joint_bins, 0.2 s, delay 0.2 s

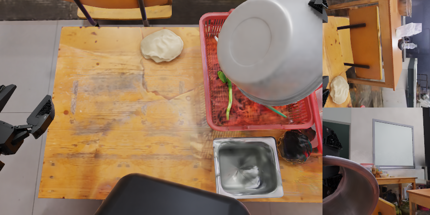R joints 94 -102 -89 -73 -160 64 30, 504 -291 375, 49 87 10, 4 9 -100, 14. L joints 22 10 52 -161 33 64 -37, 371 323 262, 92 -28 -28, -29 -96 2, 82. Camera 142 6 852, 29 2 -96, 1 -100 -2

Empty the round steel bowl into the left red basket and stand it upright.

128 128 128 127 128 128 128 0 128 128 128 128 128 128 128 255
